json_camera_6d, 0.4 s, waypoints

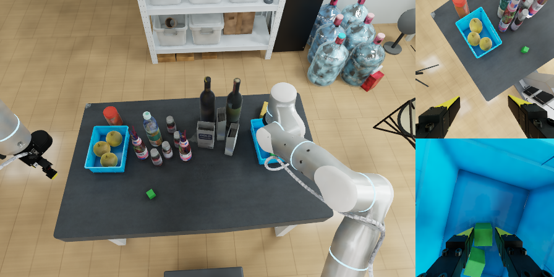R 315 16 1345, 0 50 87, 92 -33 19, 36. L -582 113 960, -1 50 87, 87 43 -24, 81. Camera 1204, 0 -50 -87
{"right": {"position": [0.315, 0.016, 1.345], "rotation": [-0.387, -0.801, 0.457, 0.922, -0.335, 0.194], "gripper": 0.036}, "left": {"position": [-0.582, 0.113, 0.960], "rotation": [0.499, -0.750, 0.434, 0.867, 0.435, -0.244], "gripper": 0.081}}

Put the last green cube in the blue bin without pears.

{"right": {"position": [0.304, -0.007, 1.280], "rotation": [-0.398, -0.793, 0.460, 0.917, -0.343, 0.203], "gripper": 0.050}, "left": {"position": [-0.582, 0.113, 0.960], "rotation": [0.499, -0.750, 0.434, 0.867, 0.435, -0.245], "gripper": 0.080}}
